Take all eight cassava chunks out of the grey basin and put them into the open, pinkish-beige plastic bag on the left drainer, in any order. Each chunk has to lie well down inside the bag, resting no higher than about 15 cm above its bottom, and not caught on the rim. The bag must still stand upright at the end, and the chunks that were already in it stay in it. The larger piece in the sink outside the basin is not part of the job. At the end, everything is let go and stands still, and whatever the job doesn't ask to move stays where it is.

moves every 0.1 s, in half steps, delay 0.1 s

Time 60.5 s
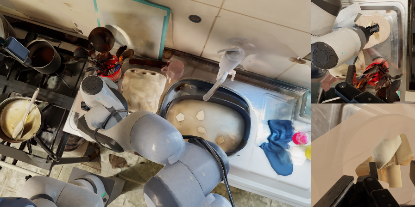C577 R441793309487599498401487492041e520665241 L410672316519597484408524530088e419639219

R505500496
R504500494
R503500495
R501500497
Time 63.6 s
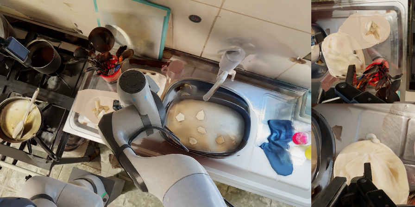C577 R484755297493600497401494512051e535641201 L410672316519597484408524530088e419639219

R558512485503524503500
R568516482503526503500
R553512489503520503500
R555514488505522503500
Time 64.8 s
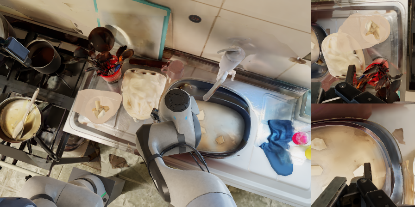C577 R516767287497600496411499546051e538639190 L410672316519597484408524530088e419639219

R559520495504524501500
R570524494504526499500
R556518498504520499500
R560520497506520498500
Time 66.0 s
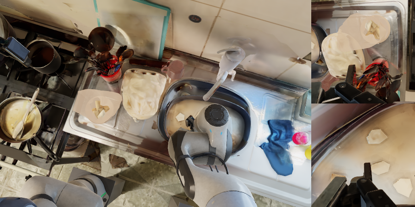C577 R548779279499600496433503574051e541639190 L410672316519597484408524530088e419639219

R569536513501520496500
R580544512501524496500
R564540515501518497500
R566544516501518497500
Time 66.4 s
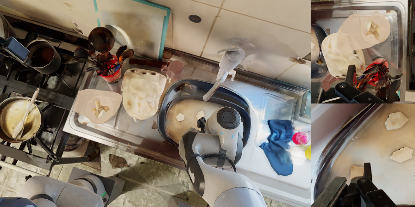C577 R558782277501600495442505581051e543639193 L410672316519597484408524530088e419639219

R571548517501520497500
R575550518501520496500
R565544519501516497500
R551548521501510497500
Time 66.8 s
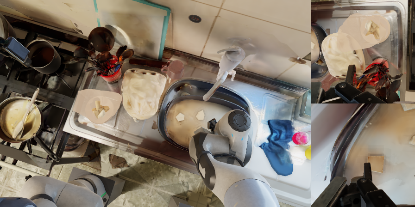C577 R568788275502600494451506587051e547640199 L410672316519597484408524530088e419639219

R538550526502506499500
R530548528
R526546527500504500500
R524540530
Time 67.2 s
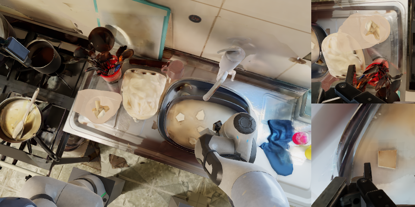C577 R572793274502600494454506589051e550641204 L410672316519597484408524530088e419639219

R523536531
R521532531
R521530531
R520530529
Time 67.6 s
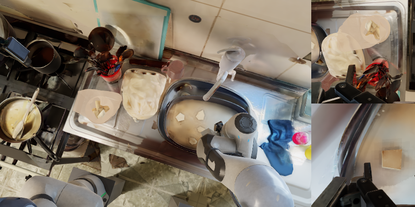C577 R574797274502600493455507589051e552642208 L410672316519597484408524530088e419639219

R522528529504500499500
R518524530
R516520529
R514516529
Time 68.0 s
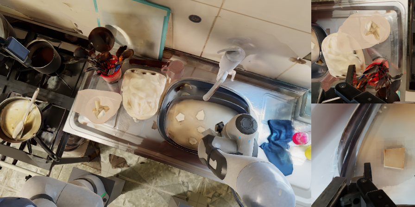C577 R575799274502600493456507589051e553643210 L410672316519597484408524530088e419639219

R512514530
R512512530
R512512530
R510512524
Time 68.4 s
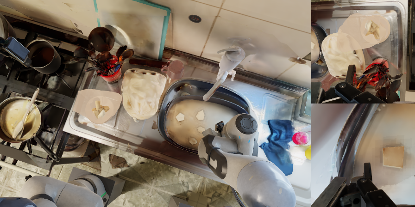C577 R576799275503600494455506589051e554643211 L410672316519597484408524530088e419639219

R507512516
R502508508
hold
hold
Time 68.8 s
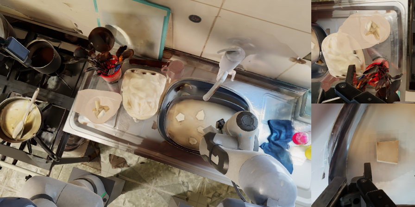C577 R577801278502600494455506589051e556645214 L410672316519597484408524530088e419639219

R499494498
R499492498
R499492498
R499492498
R499492498
R499492498
R499492496
R499494496
R498496494
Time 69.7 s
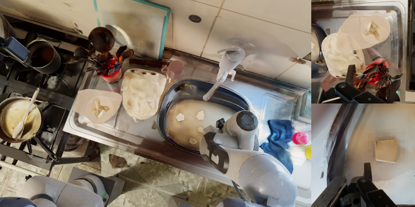C577 R577801278503600495455506589051e556645214 L410672316519597484408524530088e419639219

R498498492
R497500490
R497502490
R498500492
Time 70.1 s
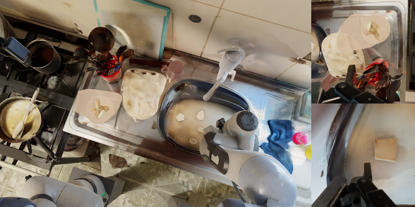C577 R577800278503600495455506589051e555644213 L410672316519597484408524530088e419639219

R499500496
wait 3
R499522498
R499540498
R499552498
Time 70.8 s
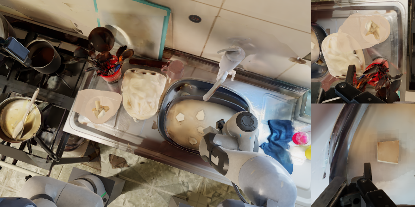C577 R577801277503600494455506589051e556645214 L410672316519597484408524530088e419639219

R499550504
R501554508
R499552511
R500550513
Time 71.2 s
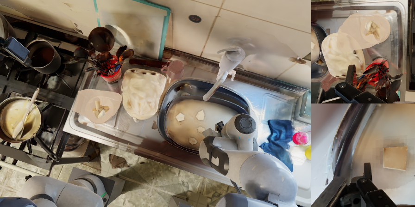C577 R577805275503600494455507589051e557646217 L410672316519597484408524530088e419639219

R501548515
R501542516
R502540518
R502540518
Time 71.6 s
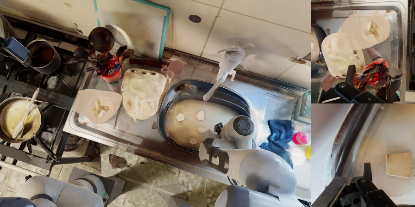C577 R576809274503600494455507589051e558648220 L410672316519597484408524530088e419639219

R504540520
R504538520
R505534522
R505530522
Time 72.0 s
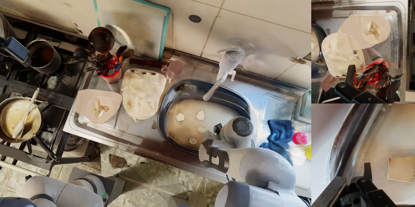C577 R576811274503600494455507589051e559649222 L410672316519597484408524530088e419639219

R505526522
R505524522
R504522520
R503522516500502500460
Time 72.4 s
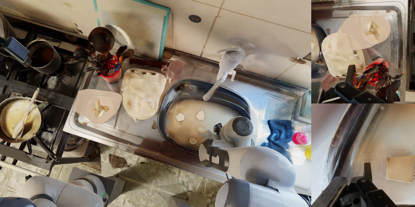C577 R577812275503600495455506589051e560650223 L410672316519597484408524530088e419639219

R501518510498502501460
R500512506498500501460
R501504502500500500465
R499494498500500500472
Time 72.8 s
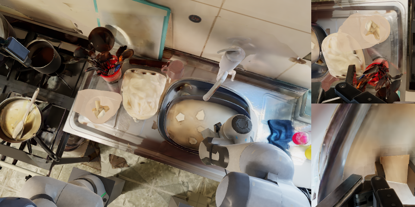C577 R577814277503600494456506589028e560651226 L410672316519597484408524530088e419639219

R499494498500500500472
R499494498500500500472
R499494498
R499494498
R499494498
R499494498
R499494498
R499494498
R499494498
R499494498
R499494498
R499494498
R499494498
R499496498
R499496496
R499498496
